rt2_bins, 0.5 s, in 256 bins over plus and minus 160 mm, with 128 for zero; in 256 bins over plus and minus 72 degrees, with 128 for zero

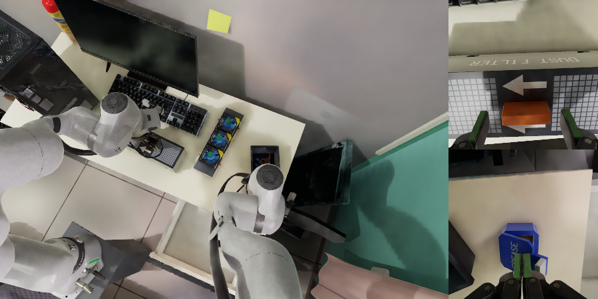R 473 -161 87, 0 0 -100, -100 -5 0, 0. L 462 291 98, 0 0 -100, 2 -100 0, 75. Camera 294 -122 1147, 26 13 -96, 47 -88 1

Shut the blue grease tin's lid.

0 127 128 109 128 128 128 255 128 128 128 128 128 128 31
